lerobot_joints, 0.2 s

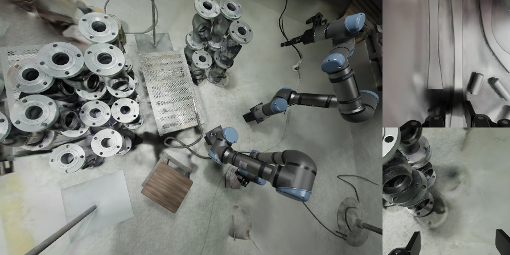R joints -72 -54 -112 -78 82 16, 376 -316 594, 47 0 -88, 0 -100 -1, 88. L joints 119 -128 -136 -6 90 102, -418 178 20, 0 0 -100, 96 29 0, 26. Camera 139 709 1172, 4 -27 -96, -47 -85 22
{"right_j1.pos": -71.7, "right_j2.pos": -53.7, "right_j3.pos": -111.6, "right_j4.pos": -77.5, "right_j5.pos": 81.7, "right_j6.pos": 16.4, "right_grip.pos": 100, "left_j1.pos": 119.5, "left_j2.pos": -127.9, "left_j3.pos": -135.8, "left_j4.pos": -5.9, "left_j5.pos": 90.0, "left_j6.pos": 102.1, "left_grip.pos": 30}

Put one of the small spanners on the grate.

{"right_j1.pos": -71.7, "right_j2.pos": -53.7, "right_j3.pos": -111.6, "right_j4.pos": -77.5, "right_j5.pos": 81.7, "right_j6.pos": 16.4, "right_grip.pos": 100, "left_j1.pos": 119.5, "left_j2.pos": -127.1, "left_j3.pos": -136.1, "left_j4.pos": -6.5, "left_j5.pos": 90.0, "left_j6.pos": 102.1, "left_grip.pos": 30}
